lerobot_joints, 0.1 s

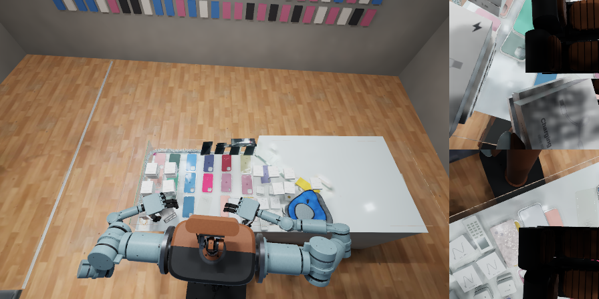R joints 139 -49 -14 111 -59 -16 -80, 240 -126 93, -11 -21 -97, -72 -66 22, 143, tips -78 -43 124, -123 -201 95, -100 -216 87, -14 -82 62, 6 -92 53. L joints -57 -59 -115 98 -124 -77 -73, 249 331 59, -3 6 -100, 76 -65 -6, 97, tips -76 62 115, -97 171 112, -73 182 109, -12 82 61, 8 92 53. Camera -105 -38 1380, 53 3 -85, 8 -100 1
{"right_j1.pos": 138.8, "right_j2.pos": -48.5, "right_j3.pos": -14.0, "right_j4.pos": 110.9, "right_j5.pos": -58.7, "right_j6.pos": -16.1, "right_j7.pos": -80.2, "right_grip.pos": 98, "right_thumb_x.pos": -78.0, "right_thumb_y.pos": -42.6, "right_thumb_z.pos": 123.5, "right_index_x.pos": -123.4, "right_index_y.pos": -200.9, "right_index_z.pos": 94.8, "right_middle_x.pos": -99.8, "right_middle_y.pos": -216.0, "right_middle_z.pos": 87.5, "right_ring_x.pos": -14.2, "right_ring_y.pos": -81.6, "right_ring_z.pos": 61.6, "right_little_x.pos": 5.5, "right_little_y.pos": -91.7, "right_little_z.pos": 52.8, "left_j1.pos": -57.1, "left_j2.pos": -59.2, "left_j3.pos": -115.1, "left_j4.pos": 97.6, "left_j5.pos": -123.9, "left_j6.pos": -77.1, "left_j7.pos": -72.8, "left_grip.pos": 66, "left_thumb_x.pos": -76.1, "left_thumb_y.pos": 61.9, "left_thumb_z.pos": 115.3, "left_index_x.pos": -97.1, "left_index_y.pos": 171.1, "left_index_z.pos": 112.0, "left_middle_x.pos": -72.5, "left_middle_y.pos": 182.5, "left_middle_z.pos": 109.2, "left_ring_x.pos": -12.0, "left_ring_y.pos": 82.2, "left_ring_z.pos": 61.0, "left_little_x.pos": 8.2, "left_little_y.pos": 91.7, "left_little_z.pos": 52.7}

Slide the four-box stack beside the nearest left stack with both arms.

{"right_j1.pos": 138.8, "right_j2.pos": -48.5, "right_j3.pos": -14.0, "right_j4.pos": 110.9, "right_j5.pos": -58.7, "right_j6.pos": -16.1, "right_j7.pos": -80.2, "right_grip.pos": 100, "right_thumb_x.pos": -77.6, "right_thumb_y.pos": -43.3, "right_thumb_z.pos": 123.3, "right_index_x.pos": -122.9, "right_index_y.pos": -200.2, "right_index_z.pos": 95.5, "right_middle_x.pos": -99.8, "right_middle_y.pos": -216.0, "right_middle_z.pos": 87.4, "right_ring_x.pos": -14.2, "right_ring_y.pos": -81.6, "right_ring_z.pos": 61.7, "right_little_x.pos": 5.5, "right_little_y.pos": -91.7, "right_little_z.pos": 52.8, "left_j1.pos": -55.0, "left_j2.pos": -56.8, "left_j3.pos": -120.2, "left_j4.pos": 106.1, "left_j5.pos": -125.4, "left_j6.pos": -75.2, "left_j7.pos": -80.9, "left_grip.pos": 68, "left_thumb_x.pos": -75.9, "left_thumb_y.pos": 62.0, "left_thumb_z.pos": 115.2, "left_index_x.pos": -97.0, "left_index_y.pos": 170.8, "left_index_z.pos": 112.1, "left_middle_x.pos": -72.4, "left_middle_y.pos": 182.2, "left_middle_z.pos": 109.3, "left_ring_x.pos": -12.0, "left_ring_y.pos": 82.2, "left_ring_z.pos": 61.0, "left_little_x.pos": 8.2, "left_little_y.pos": 91.7, "left_little_z.pos": 52.8}
